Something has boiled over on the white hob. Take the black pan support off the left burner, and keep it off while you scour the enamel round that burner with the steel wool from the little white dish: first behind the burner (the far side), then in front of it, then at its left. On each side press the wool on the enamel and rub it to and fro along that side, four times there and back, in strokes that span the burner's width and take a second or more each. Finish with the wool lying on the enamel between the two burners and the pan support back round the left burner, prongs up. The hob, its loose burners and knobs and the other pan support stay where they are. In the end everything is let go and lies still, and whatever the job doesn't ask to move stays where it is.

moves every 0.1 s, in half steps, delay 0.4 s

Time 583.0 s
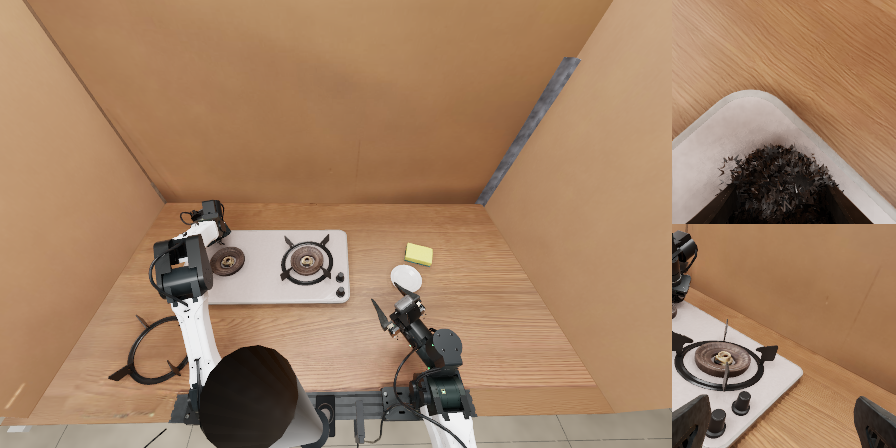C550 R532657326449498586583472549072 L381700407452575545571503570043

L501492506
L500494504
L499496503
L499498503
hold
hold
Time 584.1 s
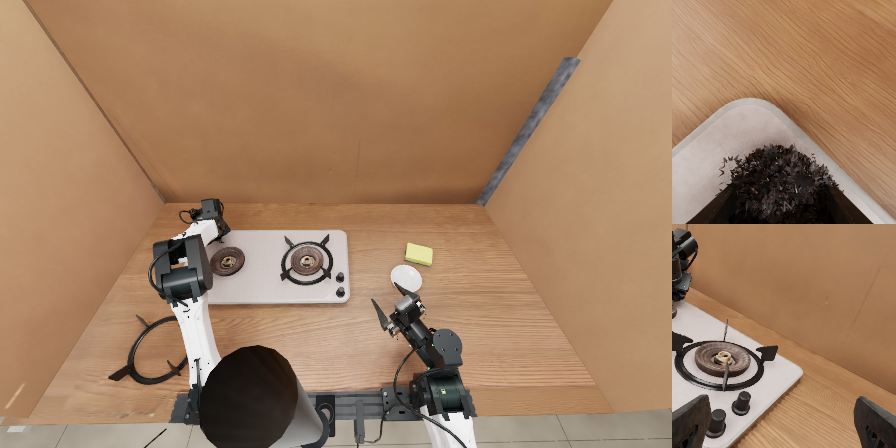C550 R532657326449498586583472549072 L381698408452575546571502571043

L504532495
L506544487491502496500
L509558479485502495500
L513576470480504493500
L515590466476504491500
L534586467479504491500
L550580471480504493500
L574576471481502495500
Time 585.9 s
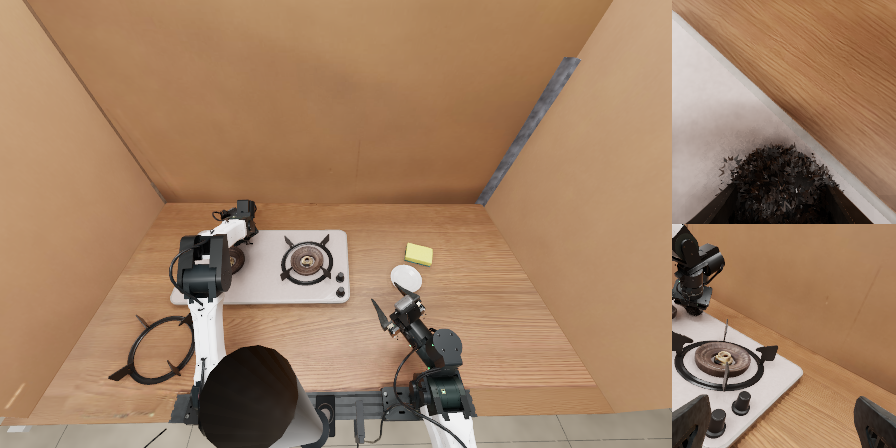C550 R532657326449498586583472549072 L409701408455577545573503569043

L485550481489498502500
L442550480489498502500
L417552481487500501500
L395556470482500501500
L392558470482502501500
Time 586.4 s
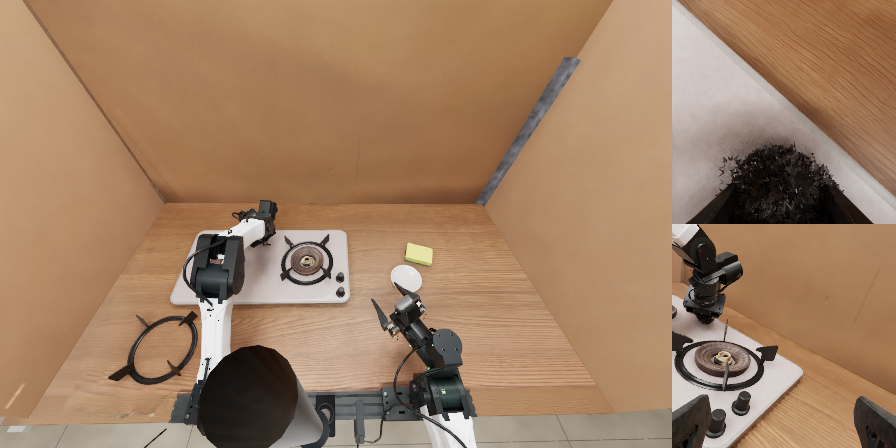C550 R532657326449498586583472549072 L423701407455577545573503569043

L401560469482506501500
L409560470481508499500
L410564469480510498500
L412564472482510497500
L426564476482508497500
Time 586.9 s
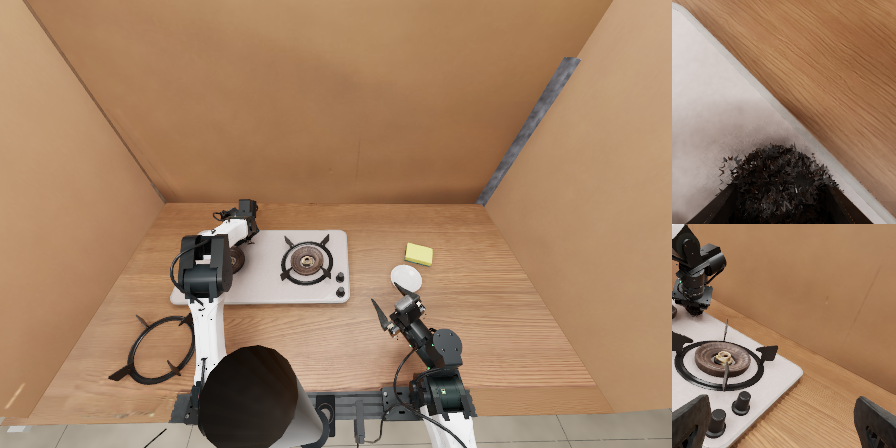C550 R532657326449498586583472549072 L405701408453576545569501572043

L441564481483508498500
L490564487485510497500
L530566487485510497500
L566564487485506497500
L597564488486506499500
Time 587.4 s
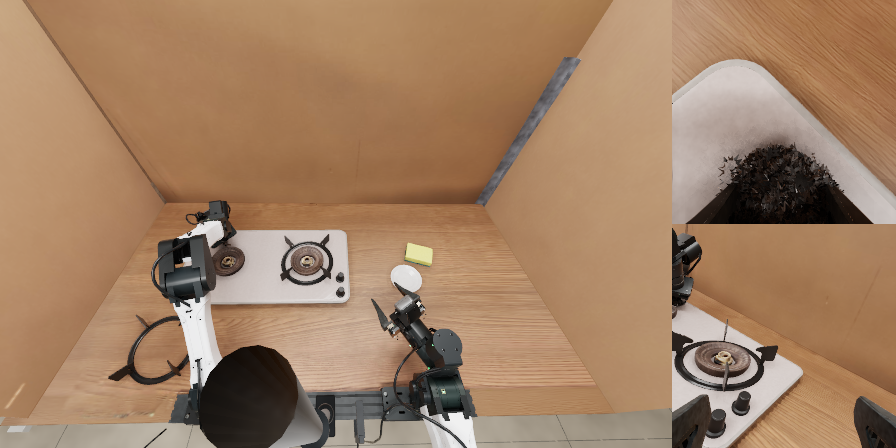C550 R532657326449498586583472549072 L385700406453577543569501572043

L617562483486506499500
L617562474484502500500
L611556468484498500500
L608552468487498501500
L608550470488498500500
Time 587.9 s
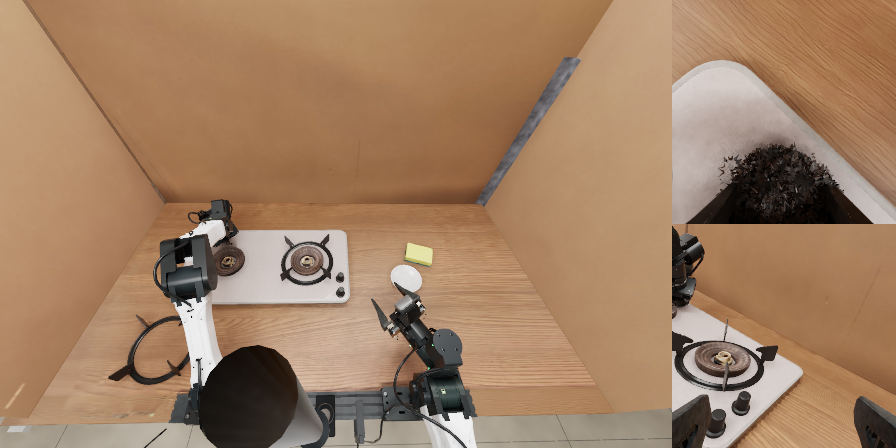C550 R532657326449498586583472549072 L388700407454577545571501570043

L605550470487498501500
L588550468487496501500
L574546476488498500500
L527548480490498499500
L486548480488498500500
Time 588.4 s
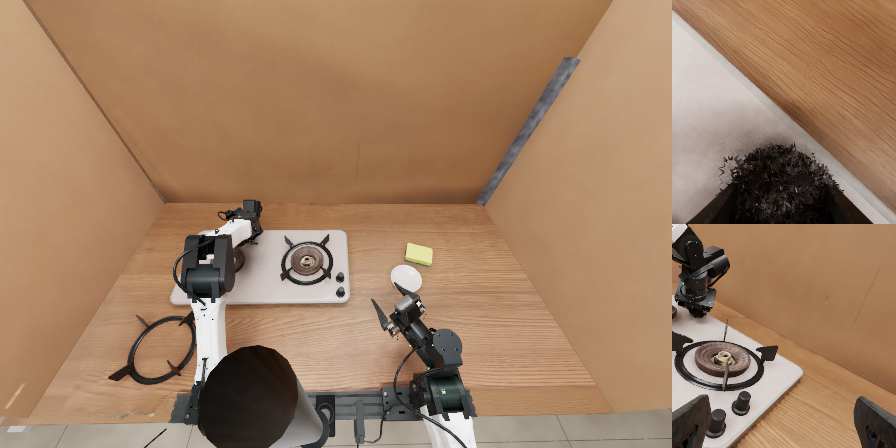C550 R532657326449498586583472549072 L413701408455577545573503569043

L442550480489498502500
L417552481488500500500
L394556473485500502500
L393558467482504501500
L402558466479506500500
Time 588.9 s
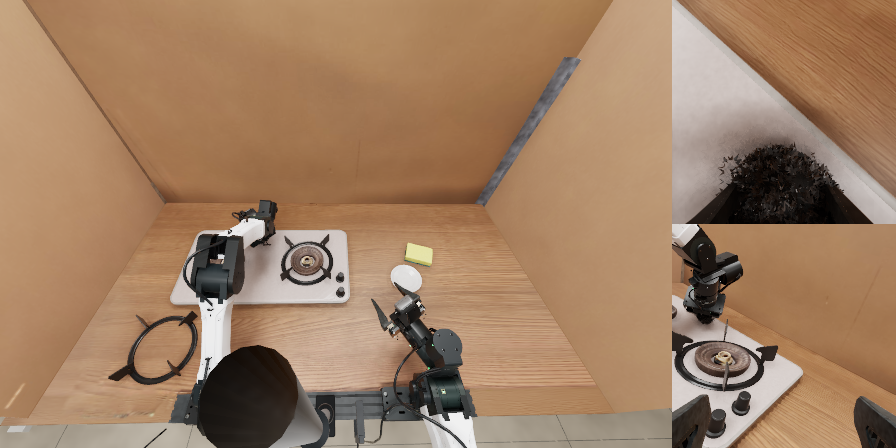C550 R532657326449498586583472549072 L422701407455577545572502569043

L408558468480508498500
L410556471482508497500
L409558474482508497500
L424558477483508498500
L439560482485510497500
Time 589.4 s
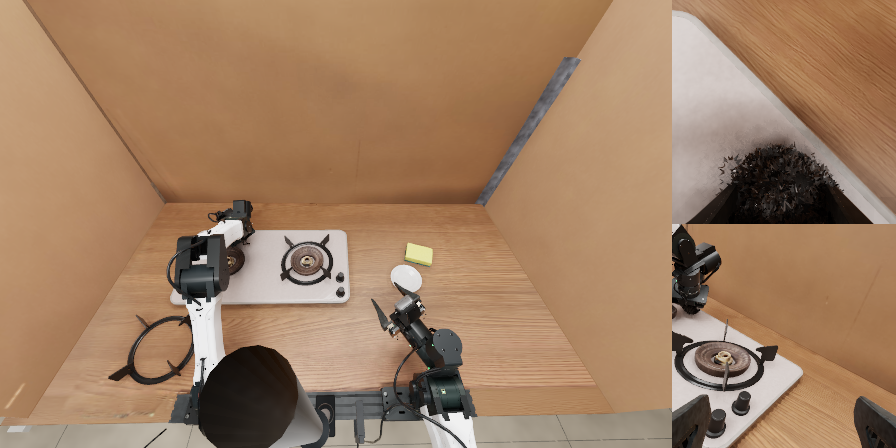C550 R532657326449498586583472549072 L401701408453576544569501572043

L490564487485510497500
L530564492485510497500
L567564492487508498500
L596562491487506498500
L617562486486504499500
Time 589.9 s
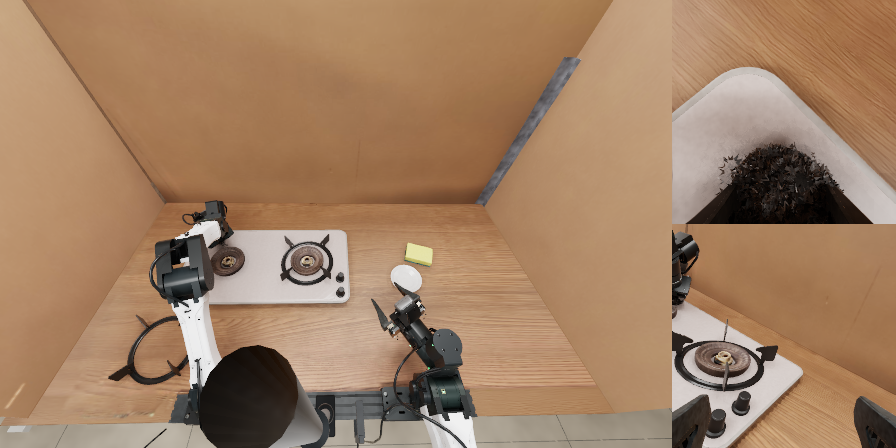C550 R532657326449498586583472549072 L383701405453577543569502572043

L617560479486502499500
L610558471484498500500
L606556467485498502500
L602552469488496503500
L603550471487498501500
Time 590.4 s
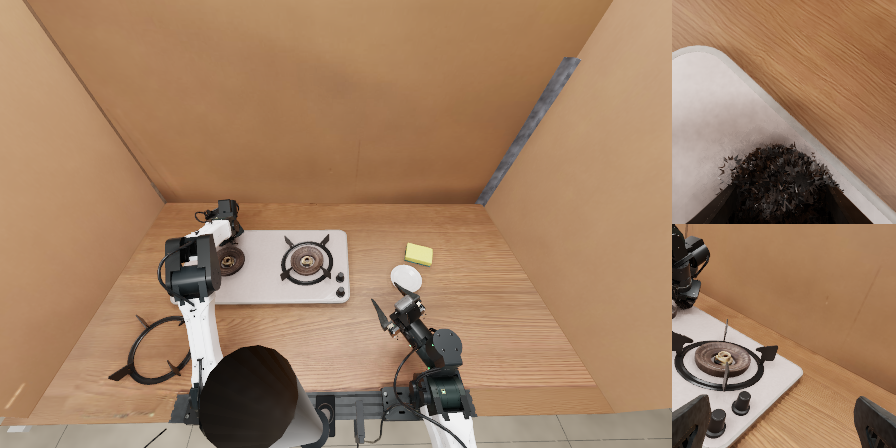C550 R532657326449498586583472549072 L396701408455577546572501569043

L589550470487498501500
L574546476488498500500
L545548479491498501500
L524548482491498501500
L508550482489498502500
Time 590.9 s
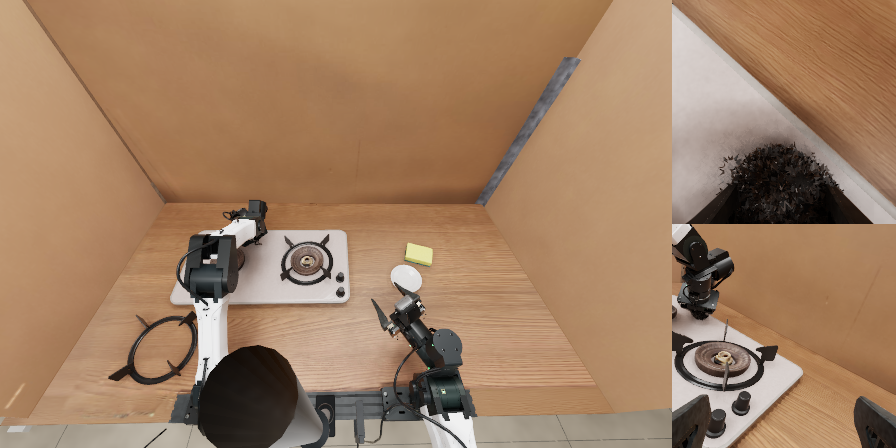C550 R532657326449498586583472549072 L416701408454577544573503569043

L505550481488498503500
L505548481489500504500
L504548484489500504500
L504548484489500504500
L504546484488502503500
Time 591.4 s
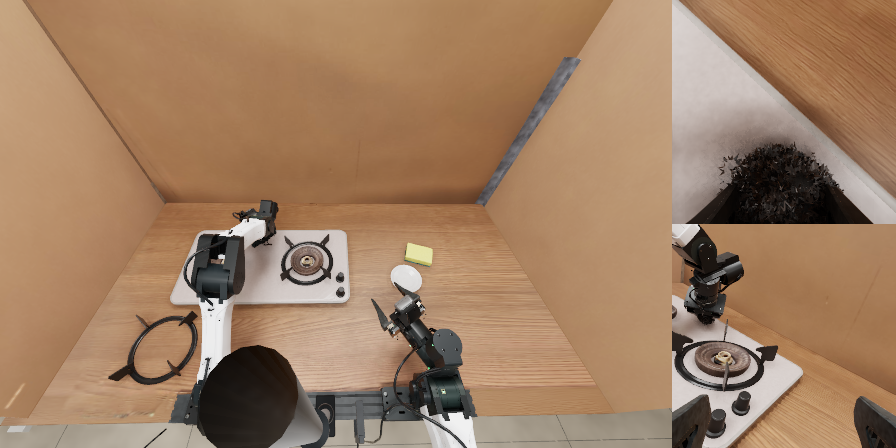C550 R532657326449498586583472549072 L423701407455578544572502569043

L503544485488502500500
L485544486489502497500
L464544486489502497500
L434546485489502497500
L407546482486504496500
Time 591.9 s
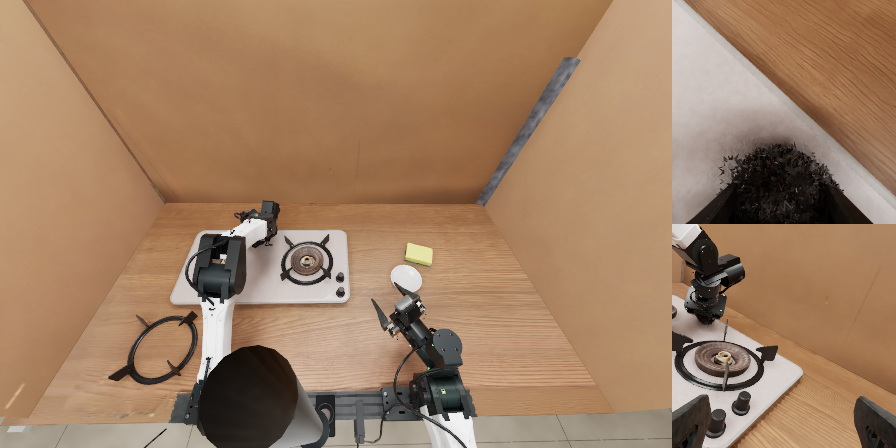C550 R532657326449498586583472549072 L423702407453576544571504570043

L384548475484502496500
L379550470482504497500
L385552469481506495500
L392552470481508495500
L396552472483508494500
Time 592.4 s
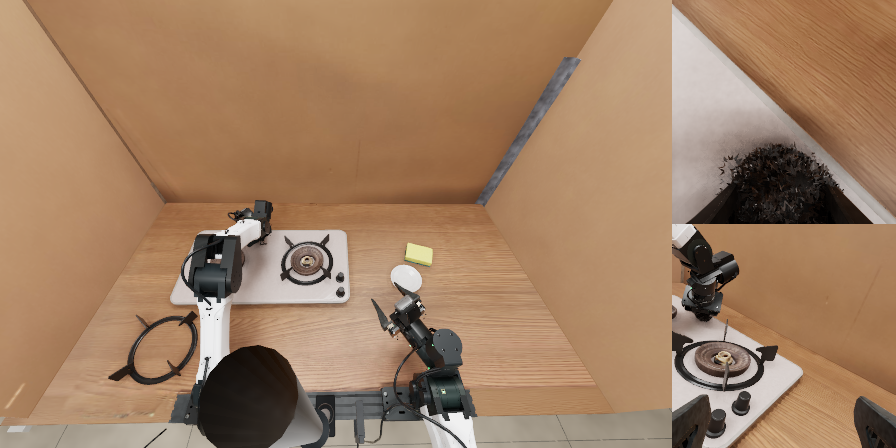C550 R532657326449498586583472549072 L418701409453575546571502570043

L396554472483508494500
L409554478484508493500
L424556479484508493500
L473554481487508494500
L516554479487508494500
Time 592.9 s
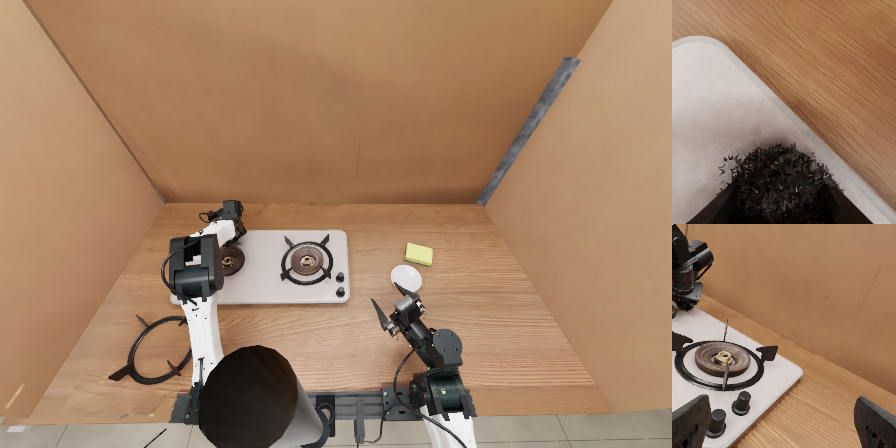C550 R532657326449498586583472549072 L395701408452576544570503572043

L557552479485506495500
L581552476485506495500
L612550477487506494500
L628550475486508492500
L630548474488506491500
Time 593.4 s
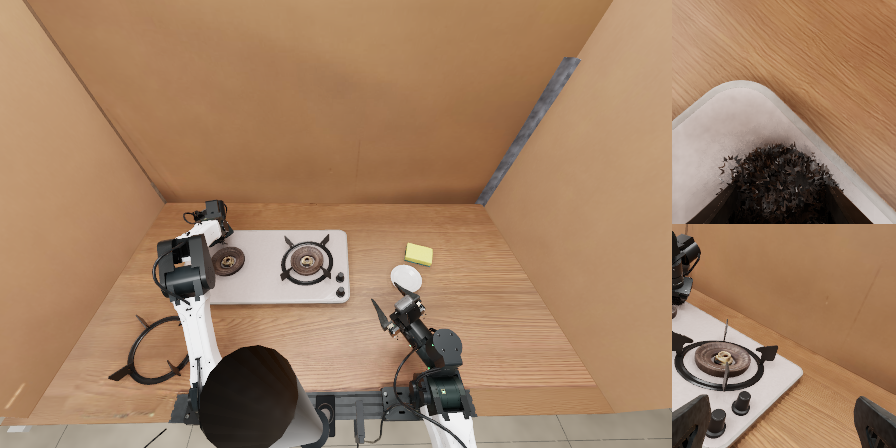C550 R532657326449498586583472549072 L383702408452576543570503572043

L622546471488504491500
L616546470486504492500
L614544469486504492500
L601544472488504491500
L590544476487504489500
